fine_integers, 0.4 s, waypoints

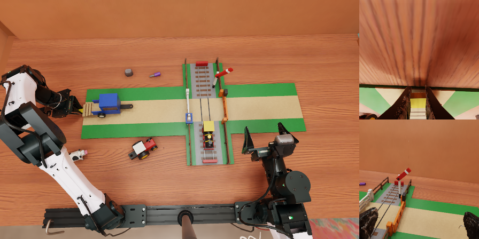R 245 -226 183, 99 9 -5, 9 -99 5, 96. L 387 424 21, 0 -40 -92, 100 3 -2, 18. Camera 61 35 795, 34 -1 -94, -3 -100 0
24454,-22614,18258,-22463,-1531,-21480,9608,38740,42410,2084,19733,20297,-4225,1801

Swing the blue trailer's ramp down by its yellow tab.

24454,-22614,18269,-22445,-1519,-21489,9607,39273,42153,2016,19447,20108,-4269,611
